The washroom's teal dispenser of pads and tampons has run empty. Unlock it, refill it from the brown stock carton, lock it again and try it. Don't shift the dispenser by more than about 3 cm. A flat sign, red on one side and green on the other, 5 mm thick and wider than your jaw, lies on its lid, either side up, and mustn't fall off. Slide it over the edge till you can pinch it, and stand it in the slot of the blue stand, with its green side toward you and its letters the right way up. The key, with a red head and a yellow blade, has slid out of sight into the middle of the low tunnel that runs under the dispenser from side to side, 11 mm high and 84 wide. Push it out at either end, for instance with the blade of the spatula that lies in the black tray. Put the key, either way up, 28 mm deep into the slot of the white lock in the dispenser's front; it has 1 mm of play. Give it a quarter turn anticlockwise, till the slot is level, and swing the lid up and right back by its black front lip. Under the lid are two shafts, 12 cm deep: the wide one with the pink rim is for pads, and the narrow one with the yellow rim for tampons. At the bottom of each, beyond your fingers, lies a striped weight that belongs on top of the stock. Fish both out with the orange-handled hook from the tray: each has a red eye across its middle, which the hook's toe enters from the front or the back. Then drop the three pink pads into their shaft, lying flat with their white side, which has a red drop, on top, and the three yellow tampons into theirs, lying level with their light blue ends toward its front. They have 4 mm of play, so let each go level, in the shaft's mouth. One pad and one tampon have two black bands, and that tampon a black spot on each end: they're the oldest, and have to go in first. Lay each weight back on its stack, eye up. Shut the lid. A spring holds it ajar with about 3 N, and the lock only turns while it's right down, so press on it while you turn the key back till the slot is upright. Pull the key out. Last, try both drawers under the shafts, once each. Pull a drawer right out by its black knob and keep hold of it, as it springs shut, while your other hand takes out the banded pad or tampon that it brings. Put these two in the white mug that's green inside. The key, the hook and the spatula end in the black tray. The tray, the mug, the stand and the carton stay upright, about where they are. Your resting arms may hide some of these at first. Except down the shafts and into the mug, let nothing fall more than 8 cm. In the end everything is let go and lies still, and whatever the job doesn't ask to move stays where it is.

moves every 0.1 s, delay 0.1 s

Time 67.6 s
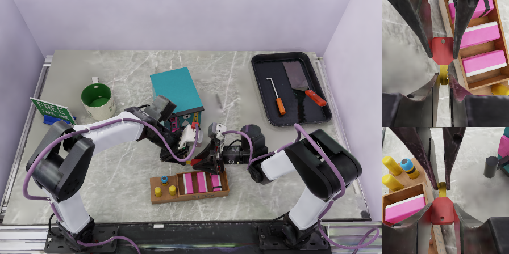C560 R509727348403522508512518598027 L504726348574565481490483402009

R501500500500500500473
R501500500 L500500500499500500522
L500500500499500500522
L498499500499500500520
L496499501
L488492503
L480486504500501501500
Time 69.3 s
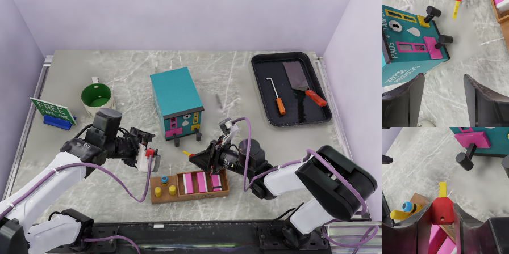C560 R508722352419524553555561557027 L478707353577555532488561422050

R508469533478544541490 L471462529558483504500
R509473534479542543490 L473460526555481503500
R510476535481540546490 L481472519541485502500
R510475537483539548490 L488483513528489502500
R506474535488533544490 L491486511517491501500
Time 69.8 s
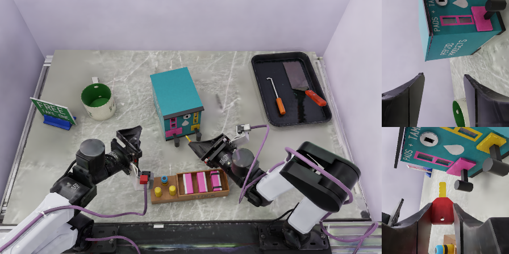C560 R509717360443516580541591511027 L470701357570529565491594468050

R502472532492528541490 L493489510511492500500
R501476523496519530490 L492490509507493499500
R500483513498512520490 L493492509505493499500
R501487507500507512490 L493496507503494499500
R501489504501505508490 L493497507503494500500
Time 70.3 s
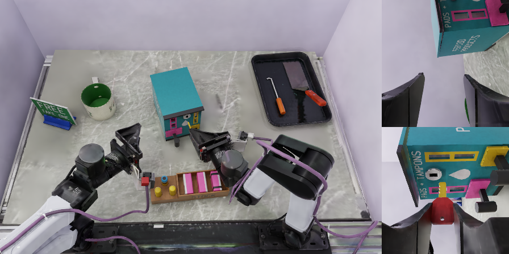C560 R508713368460509591508599494027 L470698358569522569491597478050

R500492504501503505490 L494499506502495500500
R500494503501503504490 L496500504501496500500
R499494503501502503490 L498500502
R499495503501502503490
R499495502501502502490
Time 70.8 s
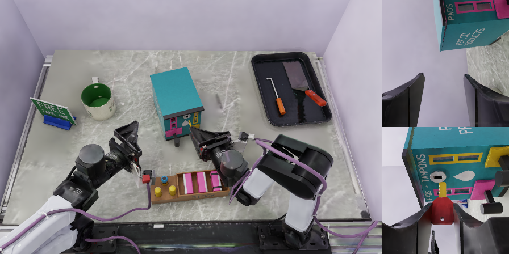C560 R508712369462507592504600493027 L468698359565521573492598480050

R500497501
hold
hold
hold
hold
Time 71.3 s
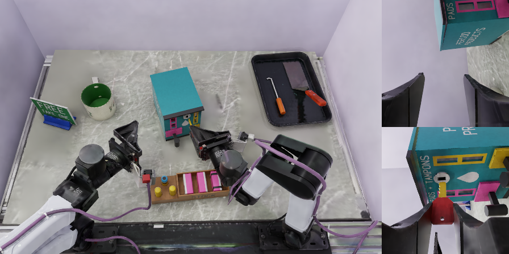C560 R508711369463506593502600494027 L468698359565520573492598480050

hold
R499500500
hold
R497500502
R496500504
R496500506
R498503507
R500506506
